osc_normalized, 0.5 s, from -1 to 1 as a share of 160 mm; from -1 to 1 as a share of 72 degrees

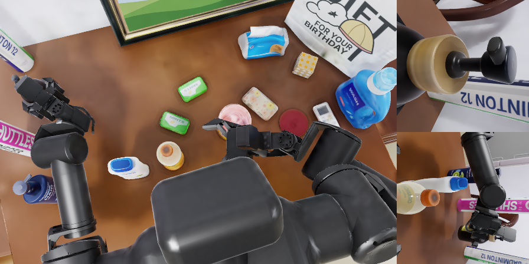R 210 -29 232, 25 87 -42, 96 -28 0, 95. L 514 388 110, 66 55 -51, 64 -77 0, 74. Camera 85 14 1060, 20 -5 -98, -26 -97 0

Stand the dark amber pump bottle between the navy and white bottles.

[0.000, 0.000, 0.000, 0.000, 0.000, 0.000, -0.79, -0.105, -0.091, 0.122, 0.004, -0.006, -0.002, 0.38]
